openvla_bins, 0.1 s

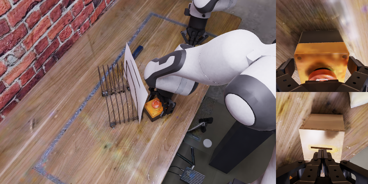R 243 -201 1142, -12 80 58, 99 5 14, 1. L 80 65 1083, -29 66 70, 51 72 -46, 85. Camera 996, 0 -54 -84

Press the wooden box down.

128 128 128 128 128 128 1 132 120 120 128 128 128 254
